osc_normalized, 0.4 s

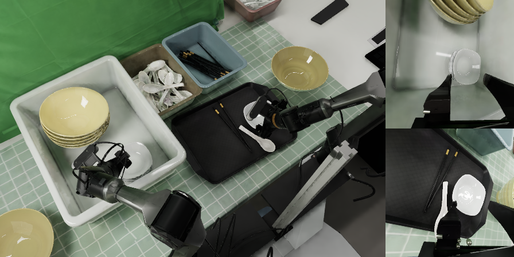R 216 -180 91, 52 -18 -84, 32 -87 38, 74. L 318 336 134, 42 -34 -84, 8 -91 40, 74. Camera -155 372 1073, 42 -28 -86, -56 -83 0

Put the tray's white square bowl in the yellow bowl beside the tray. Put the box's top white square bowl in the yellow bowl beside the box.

[0.002, 0.013, 0.001, -0.002, -0.002, 0.004, -0.50, 0.002, -0.003, -0.011, 0.001, 0.003, -0.006, -0.49]
